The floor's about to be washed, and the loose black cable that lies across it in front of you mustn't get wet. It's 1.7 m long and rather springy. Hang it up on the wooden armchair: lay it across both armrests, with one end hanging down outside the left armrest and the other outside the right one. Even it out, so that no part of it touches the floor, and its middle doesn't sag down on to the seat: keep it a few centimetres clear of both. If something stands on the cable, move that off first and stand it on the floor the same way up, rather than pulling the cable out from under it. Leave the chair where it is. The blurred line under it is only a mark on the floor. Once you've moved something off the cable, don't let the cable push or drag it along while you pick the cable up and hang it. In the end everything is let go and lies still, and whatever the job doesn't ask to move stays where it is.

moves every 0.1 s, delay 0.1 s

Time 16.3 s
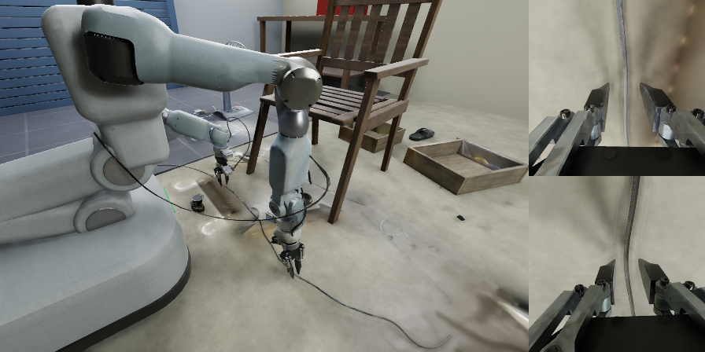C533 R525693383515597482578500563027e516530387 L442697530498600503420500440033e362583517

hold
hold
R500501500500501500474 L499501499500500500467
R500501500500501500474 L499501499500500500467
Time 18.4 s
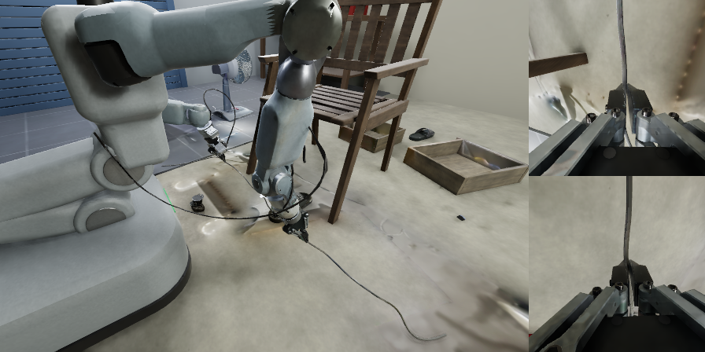C533 R533658391541591508572462559005e516502366 L446662535527593525426537443004e336577513

hold
hold
hold
hold
hold
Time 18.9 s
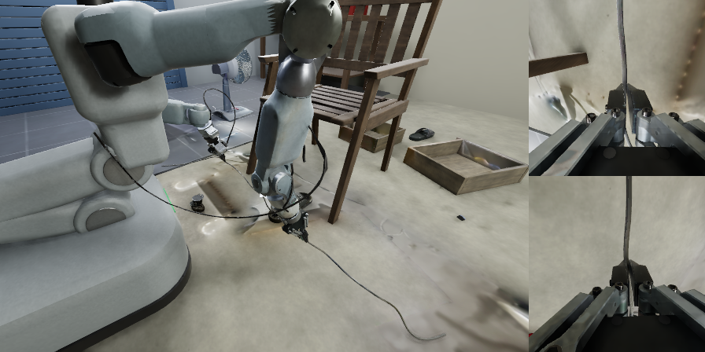C533 R533658391541591508572462559005e516501367 L446662535527593525427537443004e336577513

R505489506503499498497 L502488503502500497497
R509478510505499496497 L504477506504500494497
R514464515508499493497 L507463510507500491497e484501485
R517455519510498492497 L509454512509499490497e483503479
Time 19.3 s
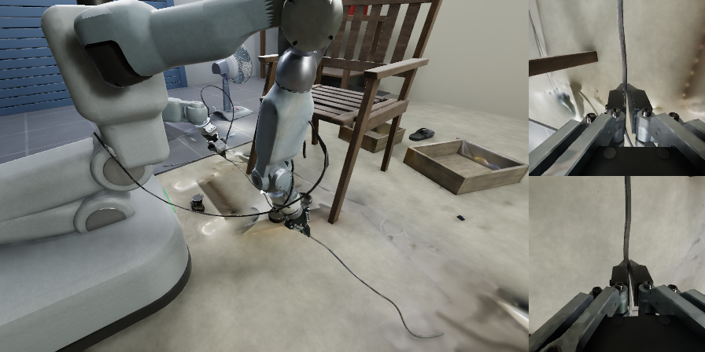C533 R536652394545588513569456558005e515498364 L447655537533590529429544445004e333576512

R518451521511498491497 L510449511508499488497
R519450522512498491497 L510448512508500488497
R518450521512497491497 L509449513509499489497e487503479
R519450520512497491497 L510449512509499488497e490509472
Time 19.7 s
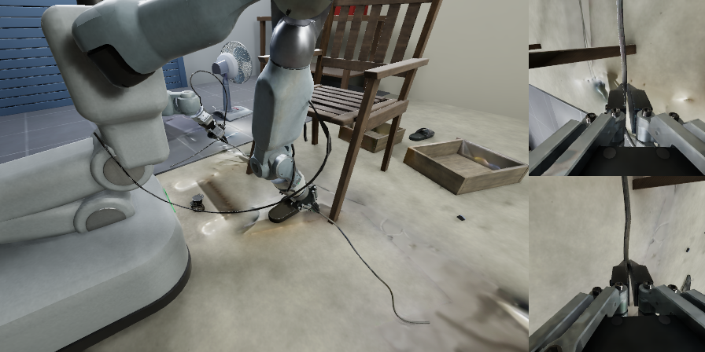C533 R544632403555578528560439552005e511487355 L451635543546579541438561451004e327575507

R519451520511498491497e483484467 L509450510507499488497
R519450520511498491497e482488466 L508448513509499488497
R519450521509498493497 L510448513507500491497e503510484
R519450521507497496497 L509450512504500495497e513515487
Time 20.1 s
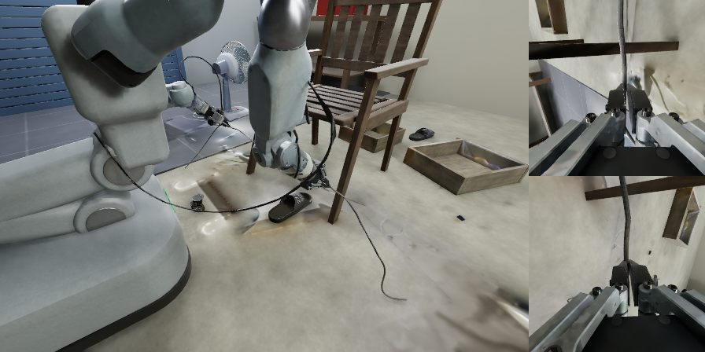C533 R551612411563566542550425543005e504479345 L455615548557566549449575459004e324577500

R519449522505496498497 L510446514503498495497
R521449521504497498497e477476483 L511445515503499496497
R521449522503497498497e476482479 L512446514502500497497e529510515
R521447523504496499497 L512445515503499497497e534512515
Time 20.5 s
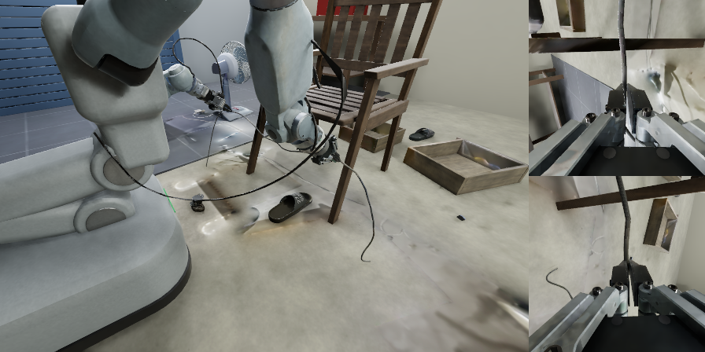C533 R558594420562562549546421541005e496468341 L458595552559562552452579461004e331580502

R523445524504496498497 L512444514502499496497
R525446521504497497497 L512444514502499496497
R523447522504496498497e484496483 L511444516503499496497
R523446522504496498497e486501480 L512445515503500497497
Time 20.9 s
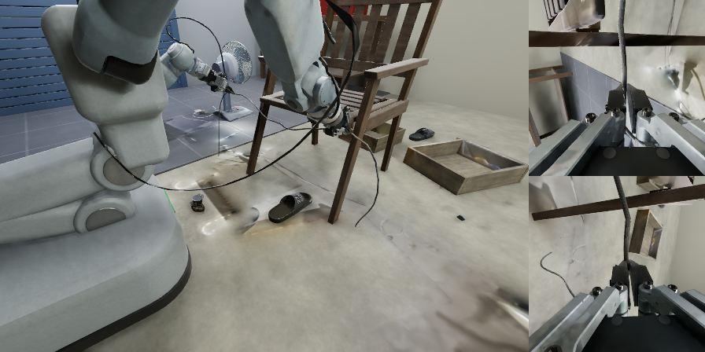C533 R566574429559559555543419540005e488461338 L462575558560559554456581461004e343581511

R524444523505497498497 L511446515503499497497
R523445523504497498497 L511446515503499497497
R523446522503496498497e496500495 L511448514502499497497
R523446522504496498497e499503494 L510447516503499498497
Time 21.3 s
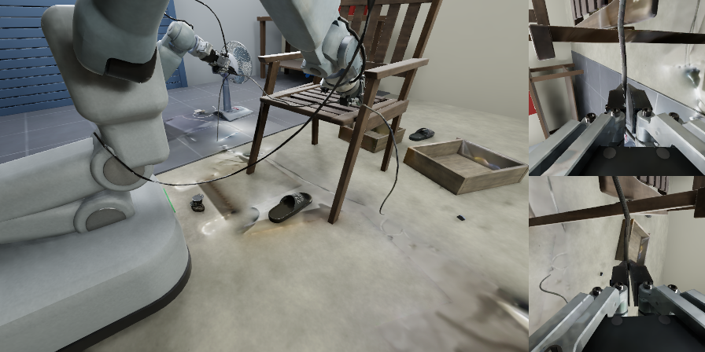C533 R573554438556556561541417538005e485460334 L467554563562555556460584463004e353572527

R526447523505497498497 L512450518503499498497
R527449525504497498497 L514453521503499498497
R531458529502497499497 L520460525
R535465532502497500497 L524465529
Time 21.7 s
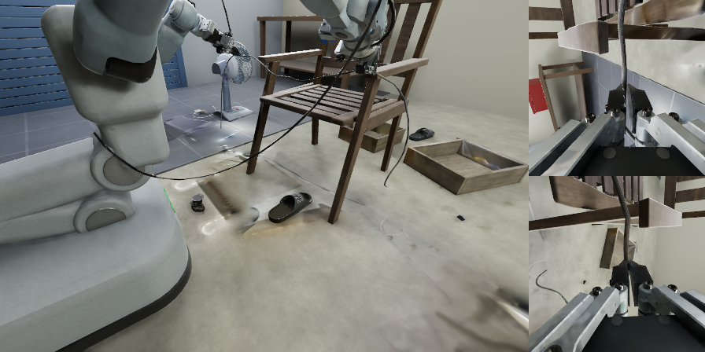C533 R582534448553551567538414535005e486459337 L472534569563551558462586466004e357553542

R534477529500499500497e521503529 L525477529499499501497
R532487525498500501497e520505529 L525486527498499501497
R528491525498500502497 L525491525497499502497
R519493515 L515495516e513486506
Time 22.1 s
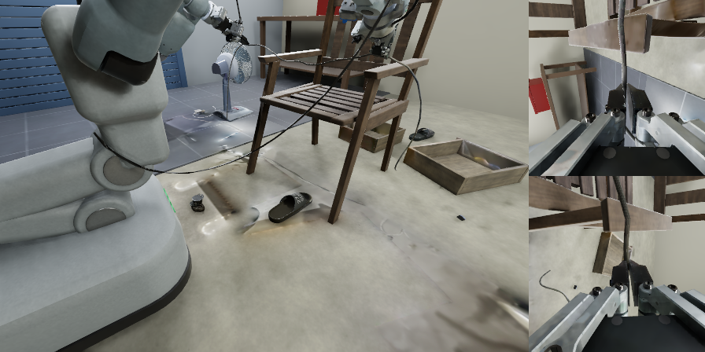C533 R594526459551553568538415537005e493459349 L482526580562552558461585464004e368545548

R520497515499501501497 L515498517499499501497
R524501520 L521500523499500502497
R528499526498500501497 L526501527497500502497
R519500515 L516500518
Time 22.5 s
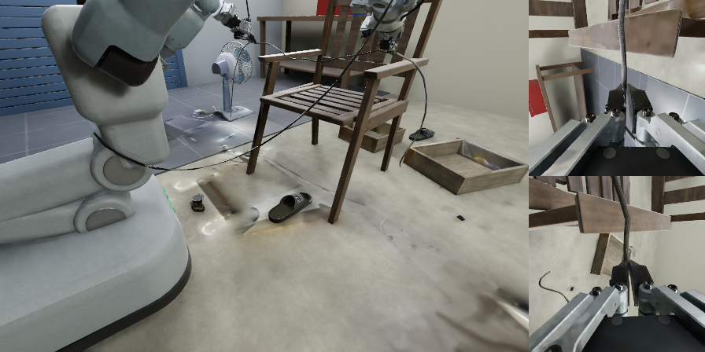C533 R602525467550555567540417538005e498460360 L490524587561555557459583463004e375541549

R520500515499501501497e513514520 L516501518498499502497e511486504
R524501520499500502497e517519527 L522501523e516483504
R528500526499500502497 L525501528499499502497
R520499515 L515503517
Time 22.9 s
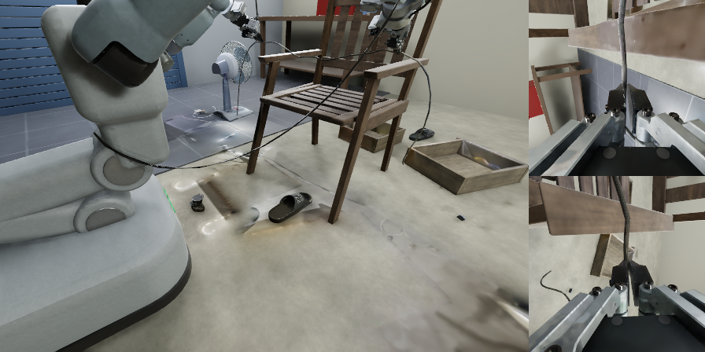C533 R611525475548558566542419540005e503465371 L499524595560557556458582461004e383537550

R519507512 L513509516498499501497
R519514513499501501497 L515514518
R517518515 L516517517499500502497e509495500
R516512512 L512515514e506493501
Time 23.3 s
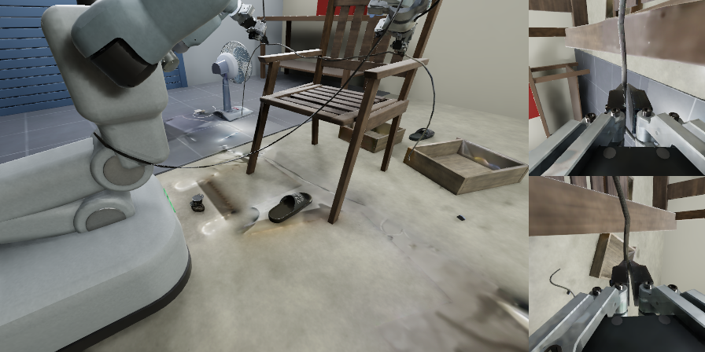C533 R618528481548559565543420541005e507471381 L505528602559559555457581460004e389536549

R511507506 L506508509
R506509503 L503509505
R503510502 L503510502
R503511502 L503512502
